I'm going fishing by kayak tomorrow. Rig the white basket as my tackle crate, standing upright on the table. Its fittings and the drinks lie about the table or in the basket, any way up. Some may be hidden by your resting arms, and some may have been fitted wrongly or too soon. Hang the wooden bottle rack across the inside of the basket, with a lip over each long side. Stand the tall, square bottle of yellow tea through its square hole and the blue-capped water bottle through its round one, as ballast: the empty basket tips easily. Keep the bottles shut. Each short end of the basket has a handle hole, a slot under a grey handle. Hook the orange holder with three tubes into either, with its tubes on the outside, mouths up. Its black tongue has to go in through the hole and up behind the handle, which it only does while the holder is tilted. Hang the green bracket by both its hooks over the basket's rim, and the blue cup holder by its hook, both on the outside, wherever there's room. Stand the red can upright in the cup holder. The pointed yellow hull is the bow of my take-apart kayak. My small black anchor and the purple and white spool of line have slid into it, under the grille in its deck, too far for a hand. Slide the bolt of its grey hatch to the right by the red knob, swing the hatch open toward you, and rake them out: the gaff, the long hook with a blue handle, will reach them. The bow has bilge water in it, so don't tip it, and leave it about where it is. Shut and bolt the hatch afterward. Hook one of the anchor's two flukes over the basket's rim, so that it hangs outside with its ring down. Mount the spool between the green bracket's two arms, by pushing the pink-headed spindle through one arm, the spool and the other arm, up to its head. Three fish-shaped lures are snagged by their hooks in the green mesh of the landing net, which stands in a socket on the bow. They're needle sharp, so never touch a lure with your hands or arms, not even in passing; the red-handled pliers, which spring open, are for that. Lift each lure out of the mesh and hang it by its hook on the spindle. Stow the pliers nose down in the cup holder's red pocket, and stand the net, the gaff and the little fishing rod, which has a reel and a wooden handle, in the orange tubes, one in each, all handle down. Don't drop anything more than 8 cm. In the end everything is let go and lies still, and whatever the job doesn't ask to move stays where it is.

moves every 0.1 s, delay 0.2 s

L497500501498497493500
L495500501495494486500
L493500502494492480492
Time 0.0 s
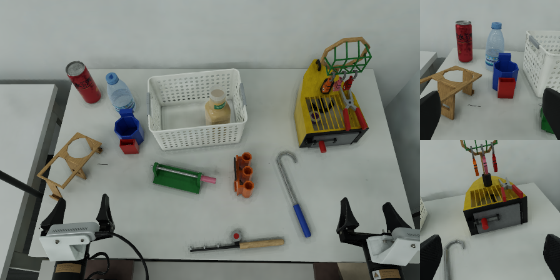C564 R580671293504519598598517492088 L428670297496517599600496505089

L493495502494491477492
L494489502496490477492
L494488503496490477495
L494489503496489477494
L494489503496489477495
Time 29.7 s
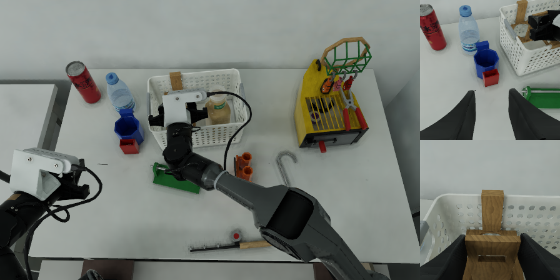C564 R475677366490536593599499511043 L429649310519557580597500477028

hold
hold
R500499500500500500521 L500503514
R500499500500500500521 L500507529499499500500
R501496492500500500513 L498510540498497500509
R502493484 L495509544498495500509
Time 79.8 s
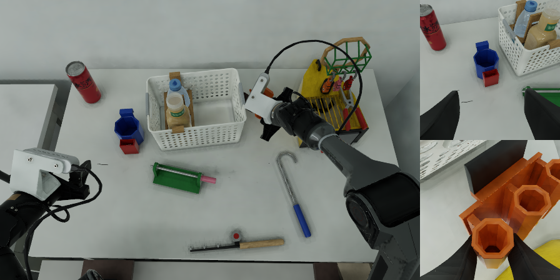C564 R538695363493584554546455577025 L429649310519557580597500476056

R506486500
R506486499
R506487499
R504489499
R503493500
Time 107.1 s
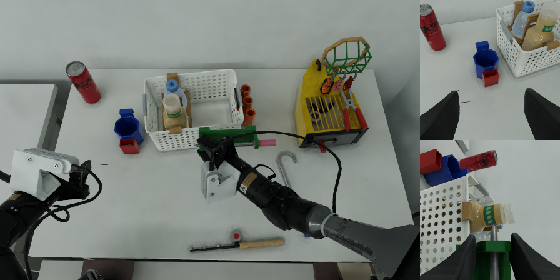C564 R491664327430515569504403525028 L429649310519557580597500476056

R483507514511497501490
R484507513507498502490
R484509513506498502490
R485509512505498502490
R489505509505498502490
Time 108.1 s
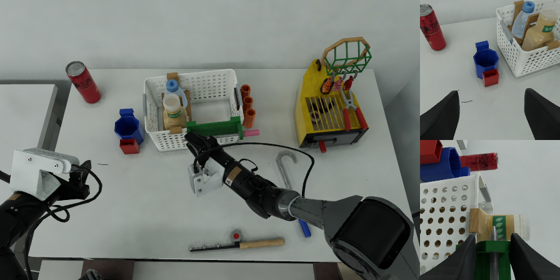C564 R484674334428510569499401514028 L429649310519557580597500476056

R495503503504499503490
R496501502504499502490
R495498502504498503490
R495497502504498503490
R496497502504498503490
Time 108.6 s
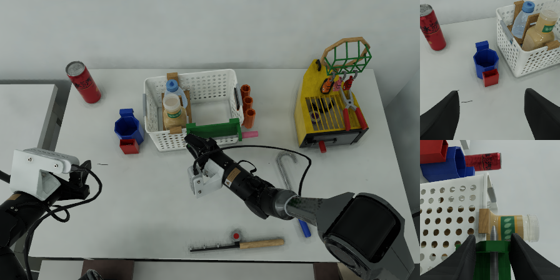C564 R483676334428510568499401513028 L429649310519557580597500476056

R496496502504499503490
R497496501504499503490
R498496501502499502490
R498498500
hold
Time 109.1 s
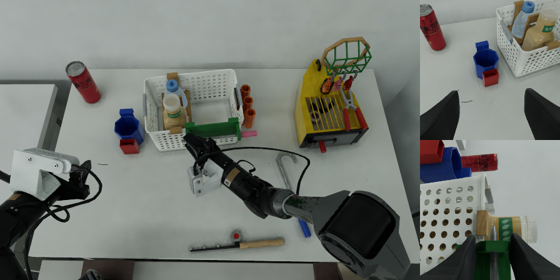C564 R483676335427507568501401511028 L429649310519557580597500476056

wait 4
R500502503
R499505507501501500490
R499506507
R500507506
R500507503
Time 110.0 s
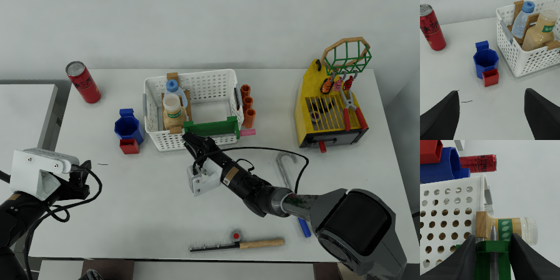C564 R482676336427506568501400510028 L429649310519557580597500476056

R500507502
R500506500
R500505500
R500505499
R501505499
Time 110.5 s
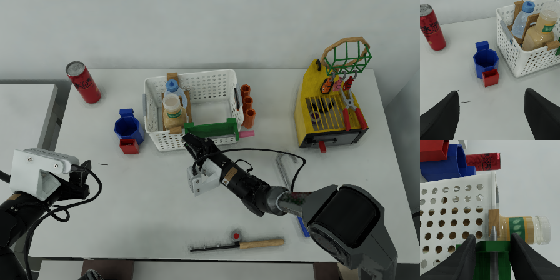C564 R482680337427506568501400510028 L429649310519557580597500476056

R501506499
R501504499
R501503499
R501503499
R501503499
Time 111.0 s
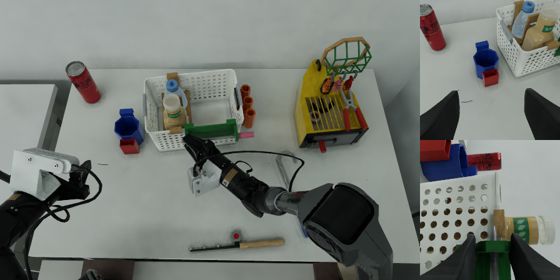C564 R482681337427504568502400509028 L429649310519557580597500476056

R501502499
R501503499
R501503498
R501502498
R500502499
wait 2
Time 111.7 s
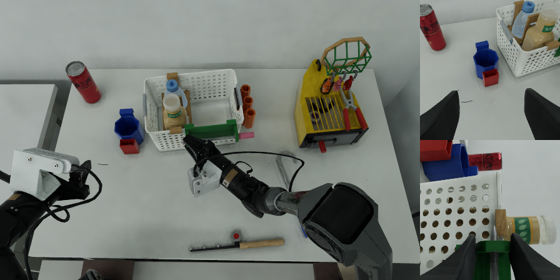C564 R482682337427505568502400509028 L429649310519557580597500476056

R500500499500500500515 L494512506498496499500
R500500499500500500515 L489524513496492499500
R508500493499500500510 L486535516495488499500
R516500486 L485540516495487499500
R518498484 L486535513496488500500
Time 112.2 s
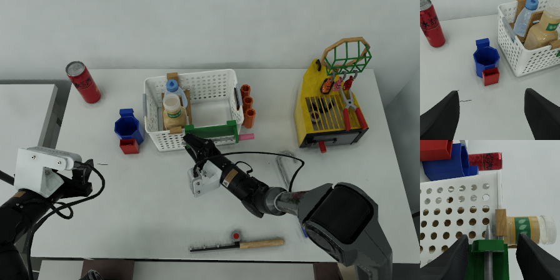C564 R482682336427505568501400509041 L428655313517559579598497481056

R520492481 L489536509496488502500
R522487478500501502500 L491538506497488503500
R521487479499501503500 L491534504498489504500
R522481482499503505500 L492534502499490504500
R524476484499504507500 L493535501500490505500
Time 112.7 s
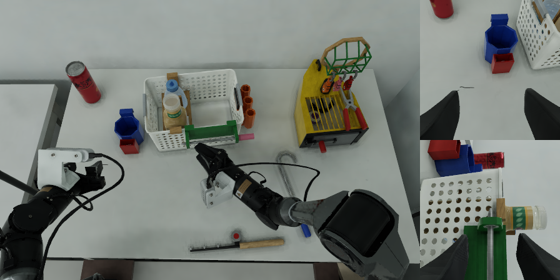C564 R490681329428508569500401511041 L427672317509566575600492495056

R522476487499504507500 L493530500501492506500
R528479493497507507500 L492521500502494507500
R534482497494509506500 L492513500503496508500
R539485499492511506500 L494511501504496507500
R528496501492508503500 L494505502504498507500
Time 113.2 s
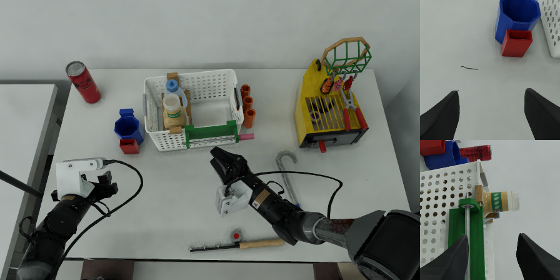C564 R500671323432504573507401512041 L427687316500569573599493507056

R530503505490509502500 L494501503504499507500
R535505508489511501500 L495498504504500506500
R537506509488512501500 L495498503504500506500
R540507511486513502500 L496503503505500507505
R542509511485514503500 L497508504506500507505
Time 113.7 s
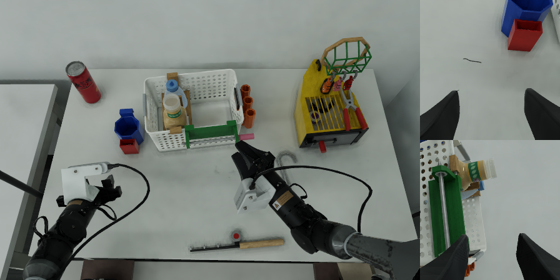C564 R515664323444505583517403517041 L427692315496569572599493512056

R536512509486512502500 L497507505506500507500
R536513509486512503500 L502504512509502508500
R539514509484513504500 L506503518512504508500
R532514507486510503500 L505498519512504507500
R531515505485510504500 L512494529514507506500
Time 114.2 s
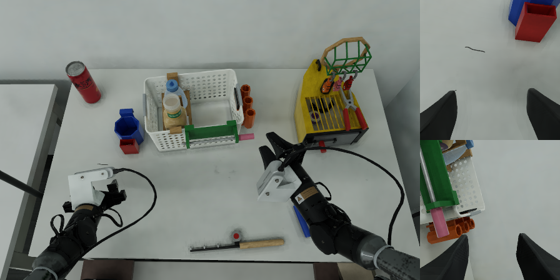C564 R532661327460513591528408525041 L427700315490568572598496518060

R533515505484511505500 L520493538516510506500
R528515504486509504500 L520490538516510506500
R530514503485510506500 L525487543517511504500
R532511502484511508500 L528486547518512503500
R523511502486508506500 L525484539516511502500
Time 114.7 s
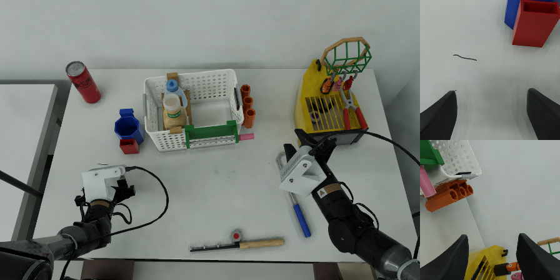C564 R544661328472521594540414532041 L429706321488564576599499516060

R524510501485509508500 L525483534515511501500
R528509499484510510500 L525483532514511501500
R531506496482511513500 L521481527514509501500
R530505493481510515500 L518477521513509500500
R527503489481509516500 L515475516512508500500
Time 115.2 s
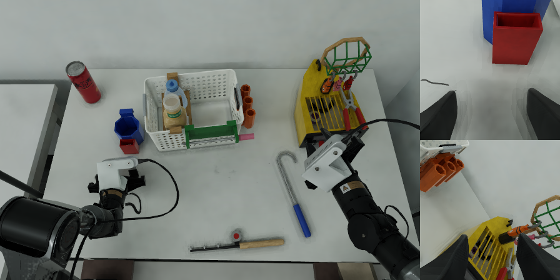C564 R559659326484532593558427535041 L435710332491559580599501510060

R524501486481509518500 L514475515511507500500
R521498482482508520500 L513475514511507500500
R518496480482507521500 L512475514511507500500
R513493476483506522500 L511478512510506500500
R508491474484504523500 L508483509508505500500
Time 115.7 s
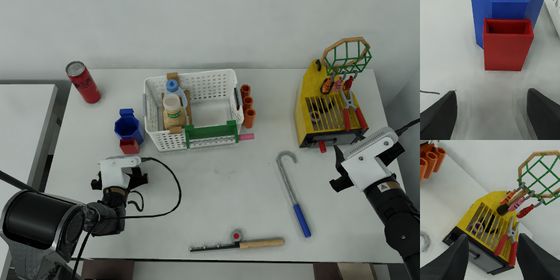C564 R572652320489542590579449533041 L436709333493556583600500508060

R501499482486501518500 L505490505505503500500
R498500484487501519500 L502495502
R497500484487502519500 L500498501
R497500485487502519500
R498505489487503521500
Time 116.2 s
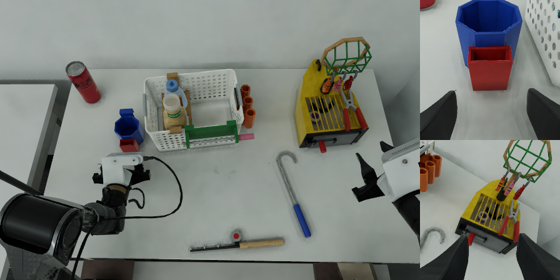C564 R577645310490547588590467529041 L439704336497550587600500503060

R500510492487504523500
R499511495488503522500
R497512499489501519500
R496513502491500517500
R496514503492500516500
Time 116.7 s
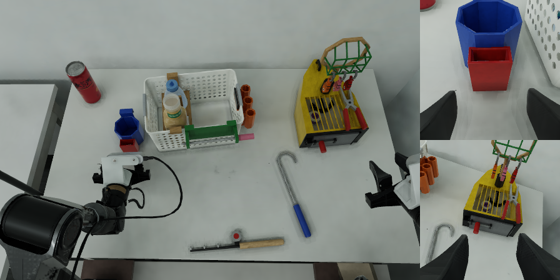C564 R581644306492552585596481521041 L439704336497550587600500503060

R496515504492500516500
R495517504491499516500
R494517504491499516500
R493517504492498516500
R491516504492497515500
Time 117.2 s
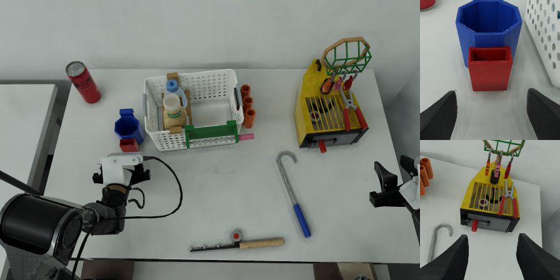C564 R583645305494552585598485515041 L439704336497550587600500503060

R491516504492496513500
R490515504492495513500
R490515504493495513500
R491512503494496511500
R493508502496497508500
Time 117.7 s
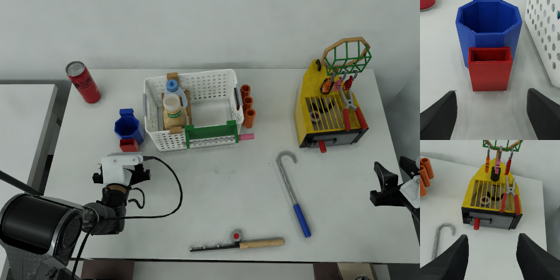C564 R583647306491555583599493515041 L439704336497550587600500503060

R496505501497498504500
R497502500
hold
hold
hold
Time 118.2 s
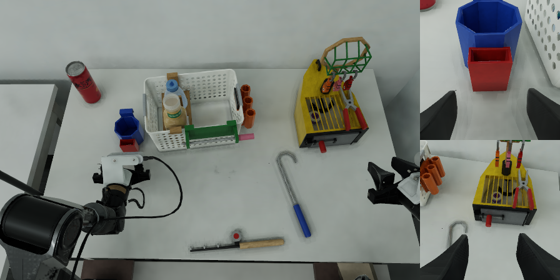C564 R581649306486557581599500517041 L439704336497550587600500503060

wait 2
L499504508
L498508516
L499508514
L499509513
L499509513
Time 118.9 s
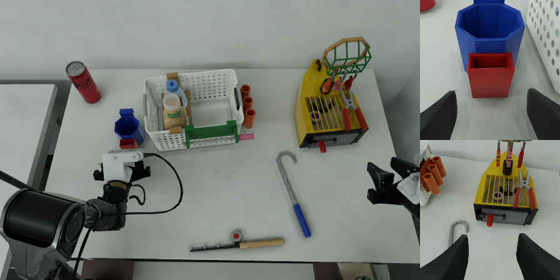C564 R581649306485557581598500517041 L439705340497549587600499504060

L499508514
L499506509
L500506507
L499506507
L499505507
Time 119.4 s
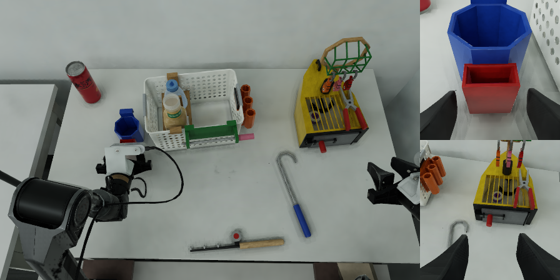C564 R581649306486557581598500517041 L439708344497549587600499504060

L499505507
L500506507
L500505507
L500503504
L500502502
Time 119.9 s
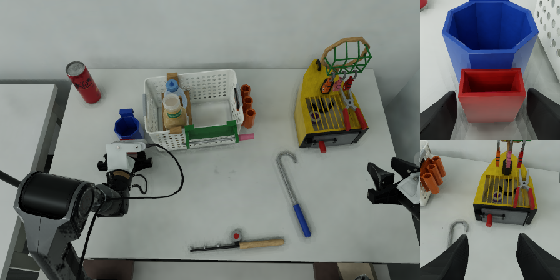C564 R581649306486557581598500517041 L438710347497550587600500504060

L500502500500500500471
L500501500500500500471
L500500500500500500484
L499500500500500500490
L499501500500500500490
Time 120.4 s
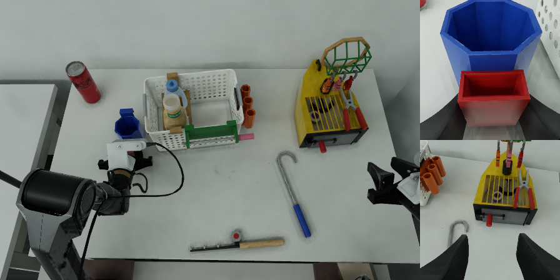C564 R581649306486557581598500517041 L438710348497550587600500504042

L500500500500500500490
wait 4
L499489499
L498478498500499500490
L492472492501495499490
L485470487502490498490
L484471477504488498490
L486472470504488499490
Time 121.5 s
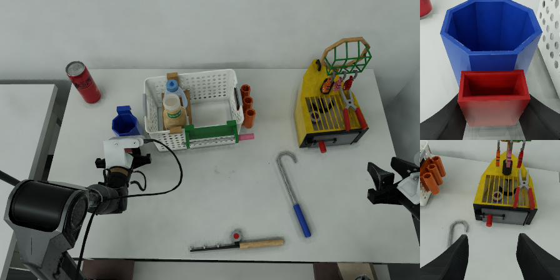C564 R581649306486557581598500517041 L437705347495550587600498507042

L493466460507491500490
L496461453509493501490
L499466453508496502490
L499472457507498503490
L499478462506500504490
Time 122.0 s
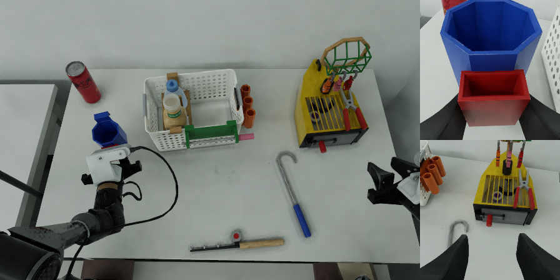C564 R581649306486557581598500517041 L433691333484542589598493521042

L502485462504503504490
L504490460501505504490
L514497467496508505490
L523503475491510506490
L534505490489510507490
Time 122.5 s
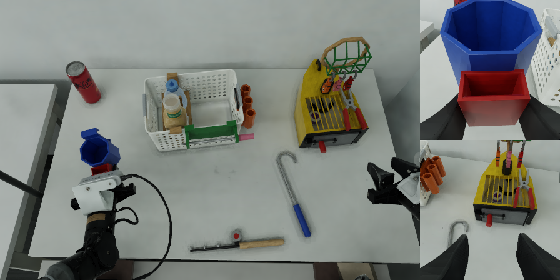C564 R581649306486557581598500517041 L435680315486535593598489519042

L543503501489509507490
L548500508490509506490
L549503514491509507490
L549507517492508508490
L549509517493508507490
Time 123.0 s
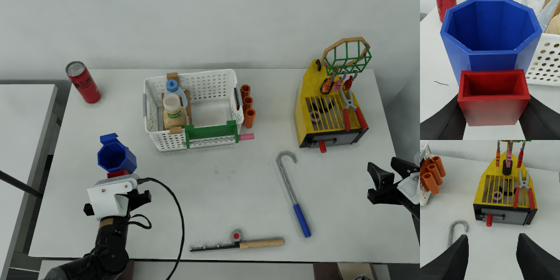C564 R581649306486557581598500517041 L446680313489545588598491516042

L538509512495509506490
L532511511496509505490
L529512511496508504490
L529512512496507504490
L527511511497507503490
